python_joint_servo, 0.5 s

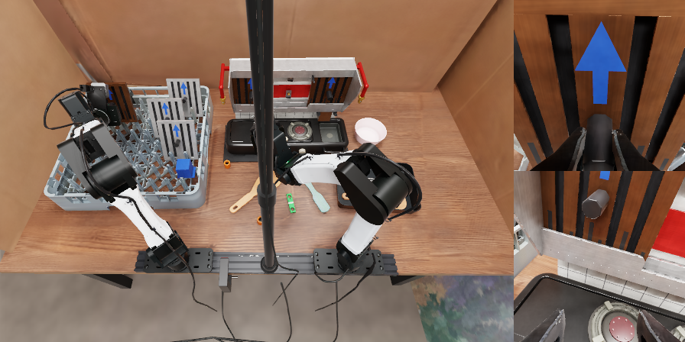R joints 43 95 45 30 29 1, 395 4 194, 94 21 -26, 26 -95 17, 41. L joints 37 109 74 5 27 19, 472 518 190, 89 10 -45, 9 -99 -6, 16. Camera -196 12 880, 52 1 -86, 1 -100 -1
right.servo_j([0.754, 1.666, 0.788, 0.517, 0.511, 0.015])
right.gripper.move(0.041)
left.servo_j([0.649, 1.904, 1.286, 0.087, 0.467, 0.338])
left.gripper.move(0.016)

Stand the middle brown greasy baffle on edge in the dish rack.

right.servo_j([0.823, 1.909, 1.074, 0.571, 0.805, 0.174])
right.gripper.move(0.042)
left.servo_j([0.656, 1.983, 1.169, 0.255, 0.531, 0.349])
left.gripper.move(0.000)
